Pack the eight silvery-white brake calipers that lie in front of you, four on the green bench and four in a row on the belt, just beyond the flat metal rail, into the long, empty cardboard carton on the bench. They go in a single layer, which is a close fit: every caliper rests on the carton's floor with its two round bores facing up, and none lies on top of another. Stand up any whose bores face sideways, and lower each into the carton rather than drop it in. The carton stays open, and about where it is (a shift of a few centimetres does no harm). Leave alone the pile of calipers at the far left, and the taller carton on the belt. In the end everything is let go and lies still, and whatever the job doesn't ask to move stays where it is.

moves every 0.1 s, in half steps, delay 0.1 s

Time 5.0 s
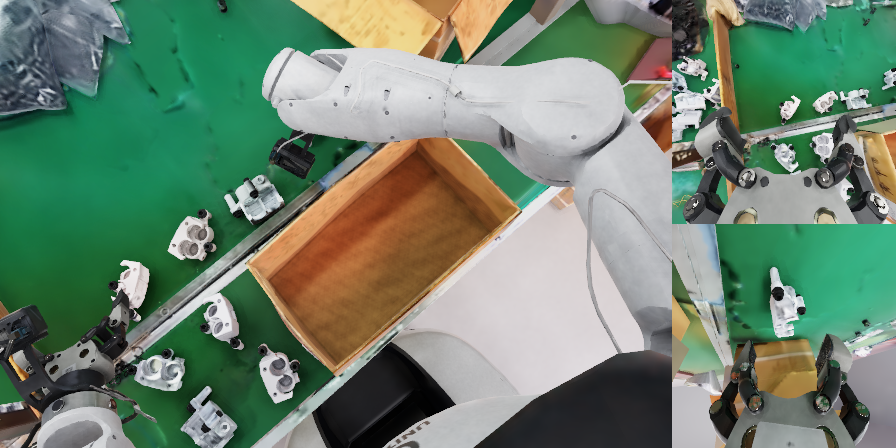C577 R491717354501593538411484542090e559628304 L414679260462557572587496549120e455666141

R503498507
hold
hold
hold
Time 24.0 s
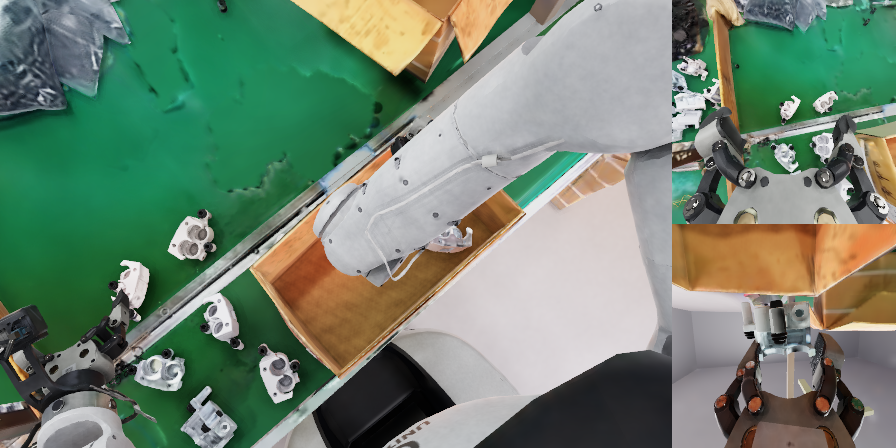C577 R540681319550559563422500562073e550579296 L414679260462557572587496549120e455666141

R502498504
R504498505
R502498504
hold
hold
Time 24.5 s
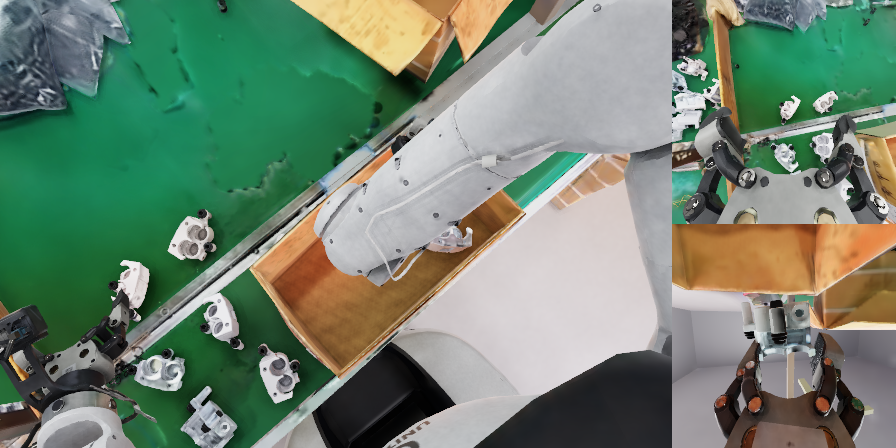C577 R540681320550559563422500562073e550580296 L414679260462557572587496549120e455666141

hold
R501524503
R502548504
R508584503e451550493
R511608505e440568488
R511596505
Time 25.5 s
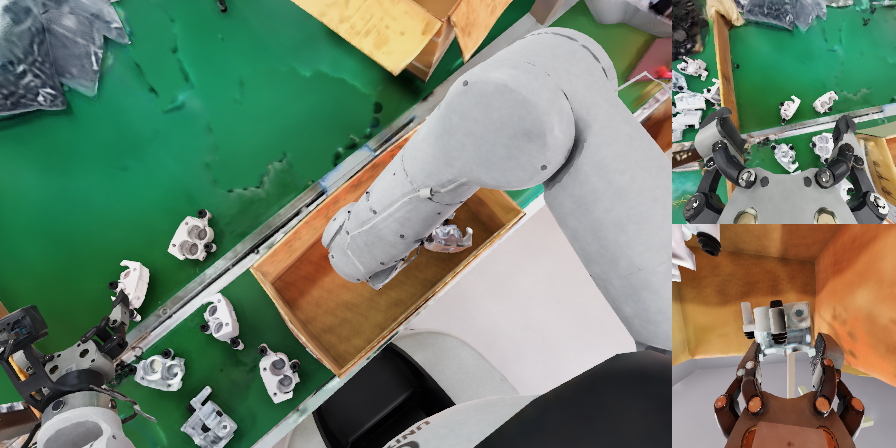C577 R542709321550559563422500562073e538599295 L414679260462557572587496549120e455666141

R501558503
R504554501
R504548498
R508538496e486532488
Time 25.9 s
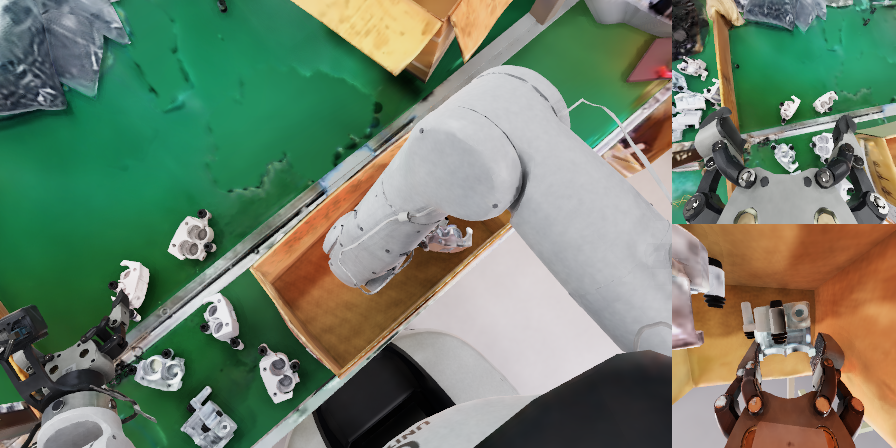C577 R542720322550558564422500562073e532608291 L414679260462557572587496549120e455666141

R512532496e489524488
R511516498
R506506499
hold
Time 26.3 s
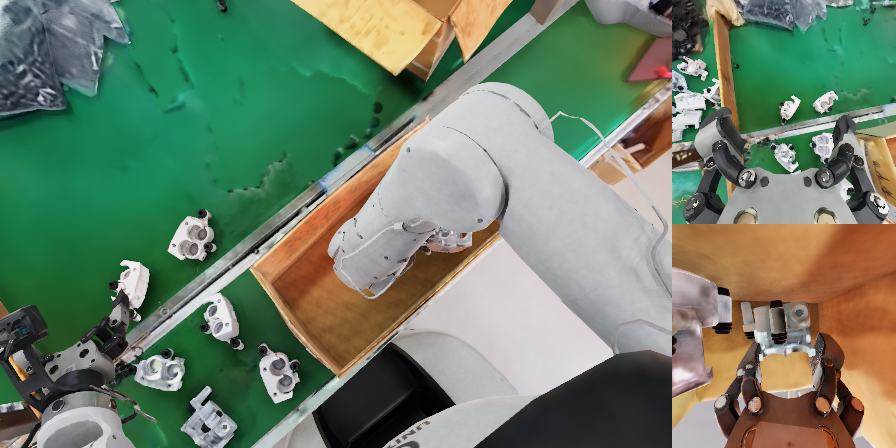C577 R544725321550558564422500562073e531612290 L414679260462557572587496549120e455666141

hold
R501502498498500499521
R501502498498500499521
R500502500500500500518
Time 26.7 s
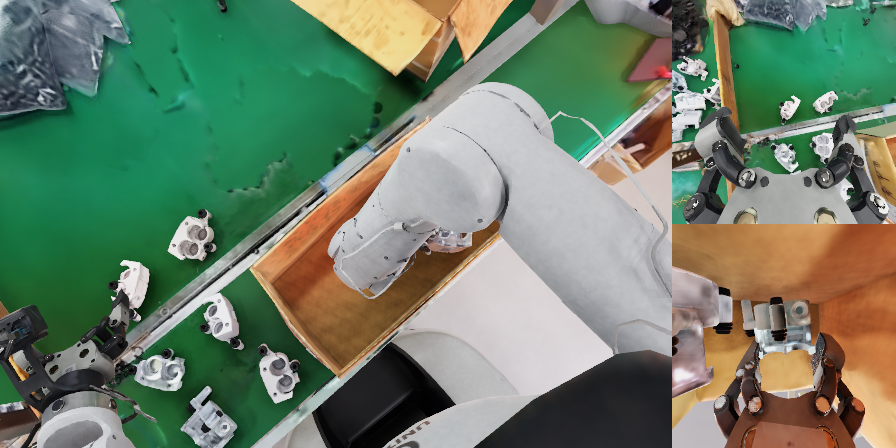C577 R544725321550559564422500562083e531612290 L414679260462557572587496549120e455666141

hold
hold
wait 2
R500482500
R500464500
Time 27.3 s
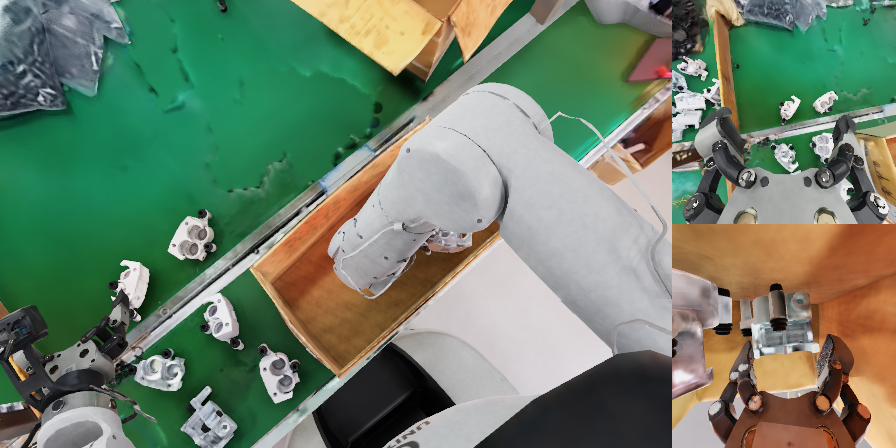C577 R544725321550558564422500562093e531611290 L414679260462557572587496549120e455666141

R495446494
R491438489498500503500
R468440461494498513500
R450444434492496519500
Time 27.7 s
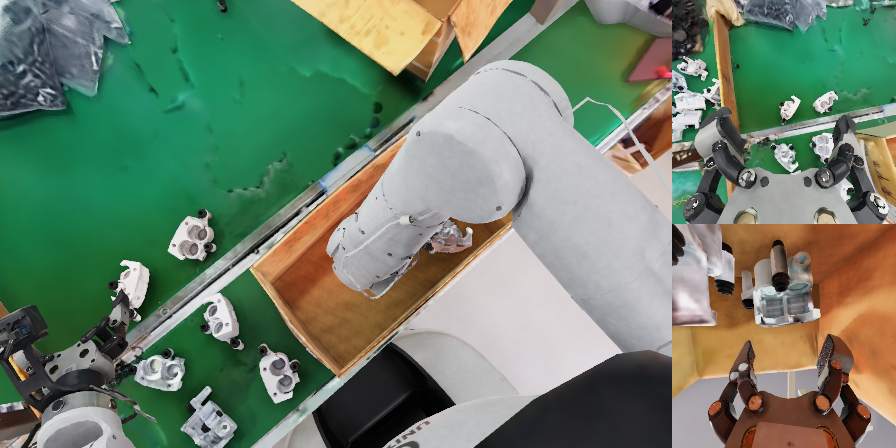C577 R542715319549560563421500562093e532602290 L414679260462557572587496549120e455666141

R431448409487494525500
R423450401486496527500
R416452396484500527500
R414454395484502527500
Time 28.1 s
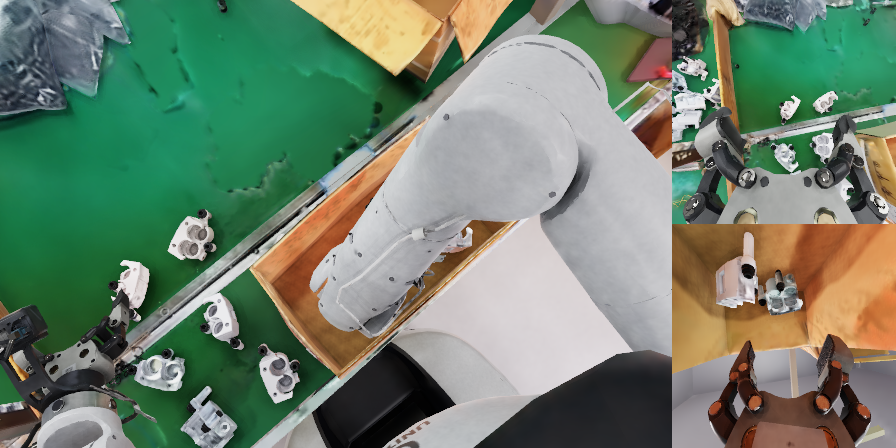C577 R529705301537573558421491561093e533589287 L414679260462557572587496549120e455666141

R413456397484506527500
R415458398484508527500
R413462397482512526500
R413464394482514526500
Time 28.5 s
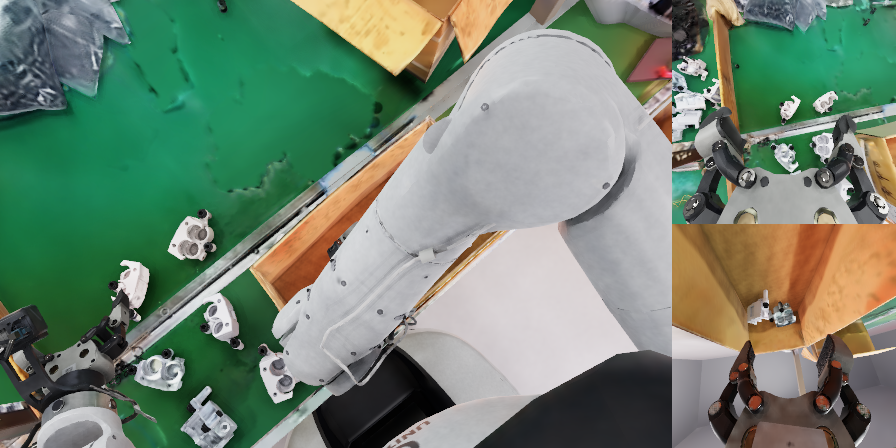C577 R512696279525585547428484567093e533583285 L414679260462557572587496549120e455666141

R408472393481518528500
R410480392477520526500
R410500392476522527505
R411514390476522527505
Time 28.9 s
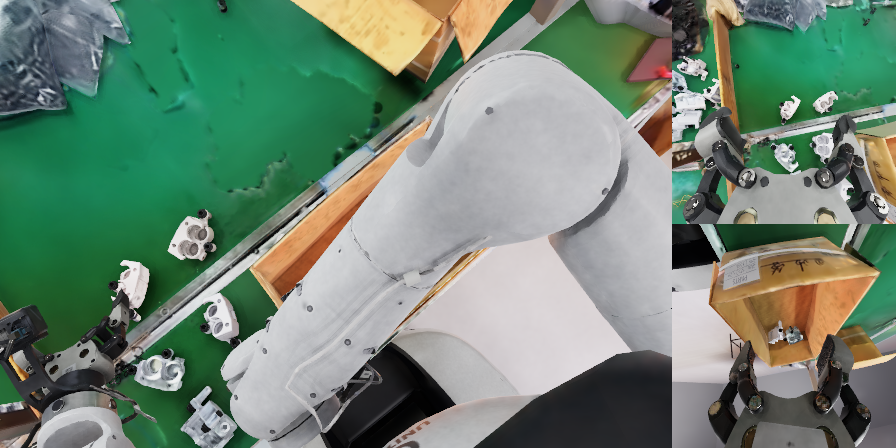C577 R494692258513594531442482579094e530585282 L414679260462557572587496549120e455666141

R421542397477522526500
R425566405480524525500
R449588426485518519500e470608491
R467602446490514515500e482616495
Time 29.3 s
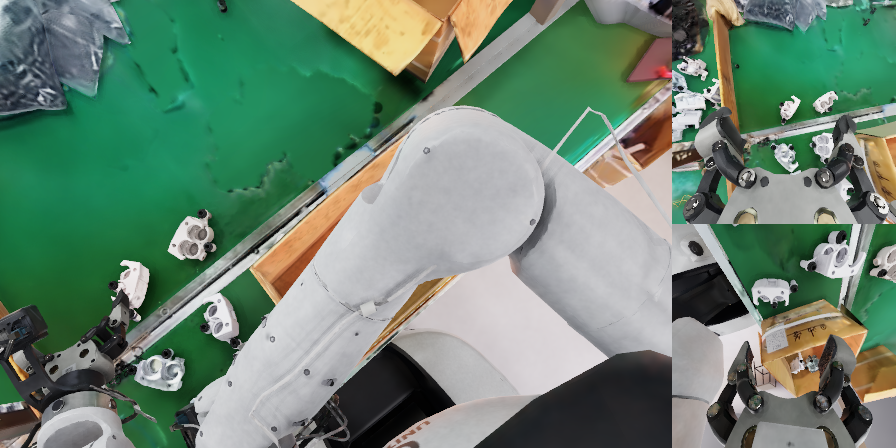C577 R477701239498599517459483590098e523597279 L414679260462557572587496549120e455666141

R488586465493510507500
R501562481
R501530496
R501510498e505520506
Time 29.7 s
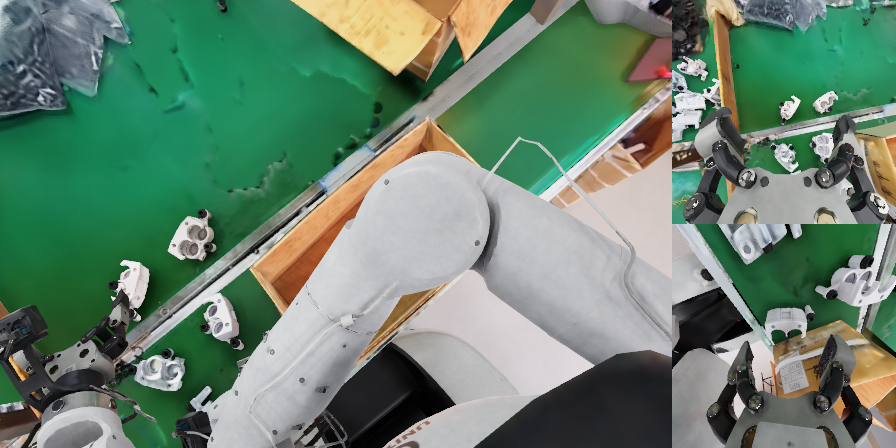C577 R474716233493599513465485592098e521613277 L414679260462557572587496549120e455666141

Re506514509
hold
hold
hold
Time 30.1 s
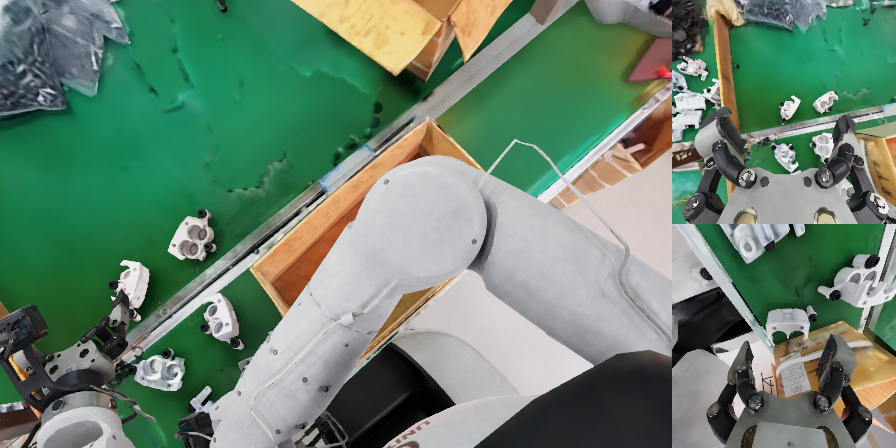C577 R474717233494599514464485592098e521615277 L414679260462557572587496549120e455666141

hold
R497522505
R494546508
R500554507
R502548504e511552502
R503530502e513544506
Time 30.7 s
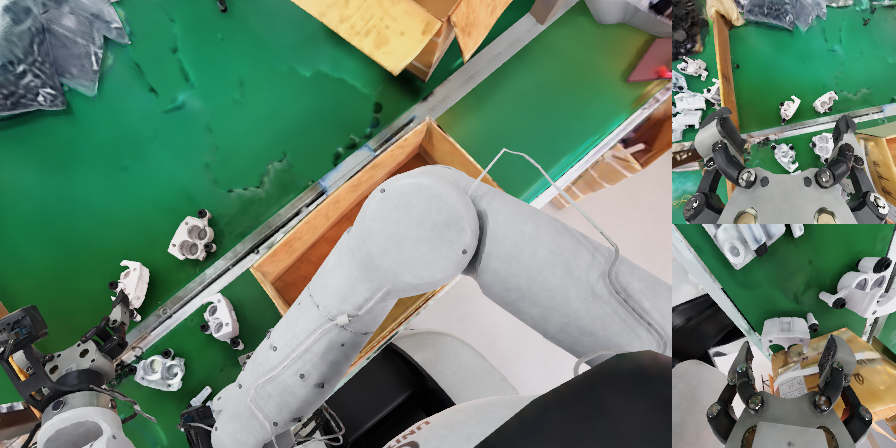C577 R472724235493599514465484592098e521620276 L414679260462557572587496549120e455666141

R506518495
R501506496497498501460
R501502498499498502460
R503502499500500500460
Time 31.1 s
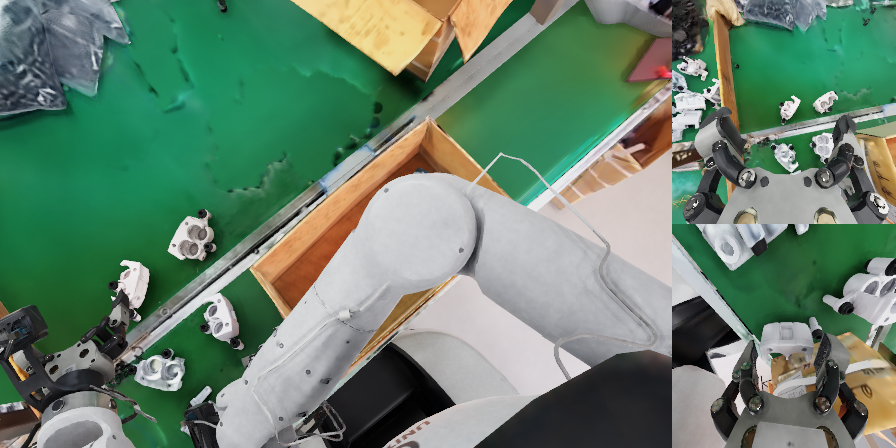C577 R473728235493599513464485592082e523625277 L414679260462557572587496549120e455666141

R502502501500500500460e505512503
R500502500500500500460e505512503
R501502498500500500460
hold
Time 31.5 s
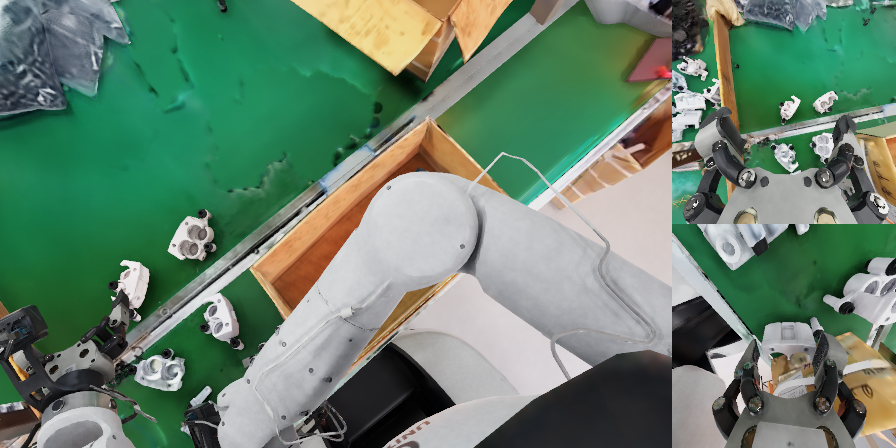C577 R473728235493599513465485592080e523626278 L414679260462557572587496549120e455666141

hold
R502482501
R503462499
R499422497
R501394498496498502490e518454534
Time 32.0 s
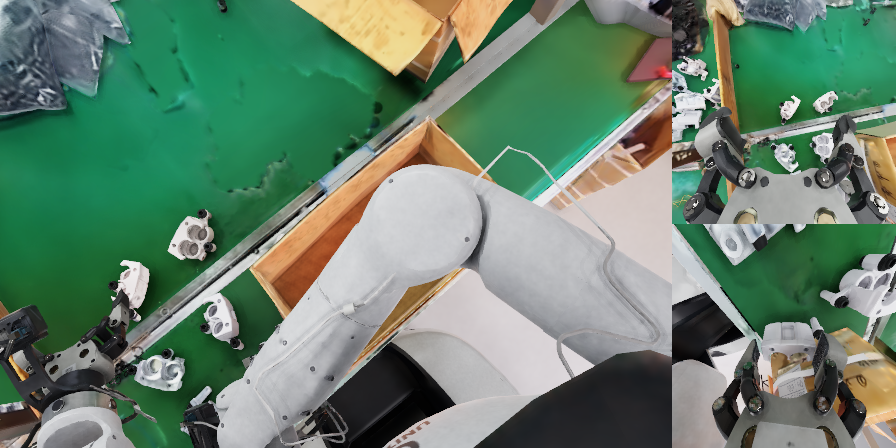C577 R474722235494599513465485592080e524623280 L414679260462557572587496549120e455666141

R504372501493494507490e530446548
R512366501492492509490
R515376503492488509490
R519388508490486508490
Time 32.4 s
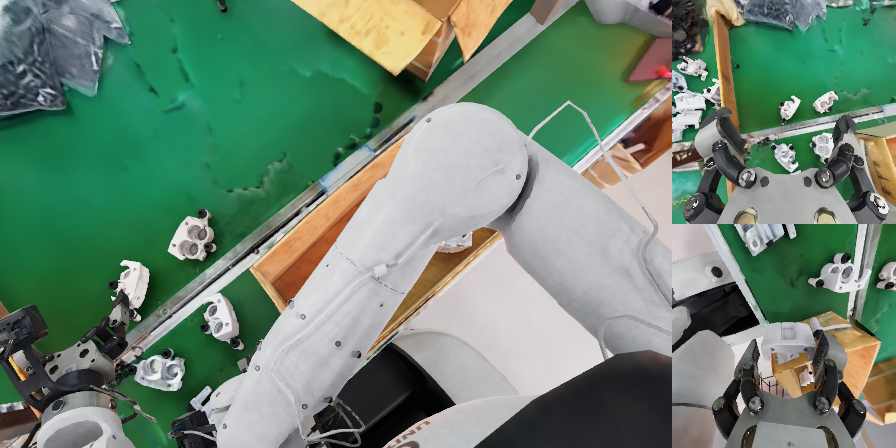C577 R476698235490599508461489591080e530611288 L414679260462557572587496549120e455666141

R530394520486482503490
R537392531483478500490
R546420563486474488490e582446547
R554450591489466478490e577452536
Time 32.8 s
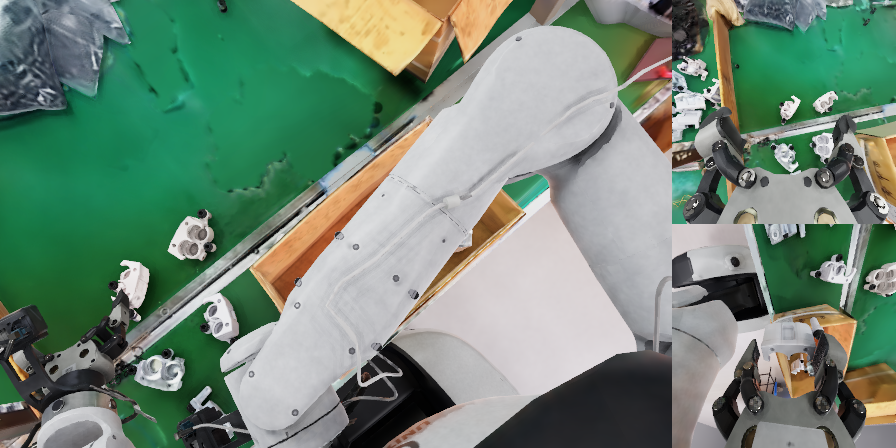C577 R484678239492600495447500585080e543602298 L414679260462557572587496549120e455666141

R560486617494466474490
R565512627497466473490
R575524624500466483490
R579526618500468493490e589488525
